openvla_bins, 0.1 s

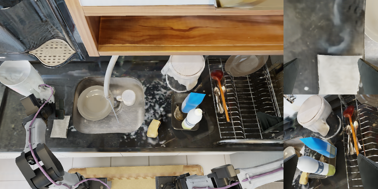R 459 78 773, -16 -80 58, 85 19 49, 87. L -444 86 1093, 0 -25 97, 100 4 1, 86. Camera 1291, 0 -36 -93

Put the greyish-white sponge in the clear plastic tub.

128 128 128 128 128 128 254 128 128 129 129 128 128 255
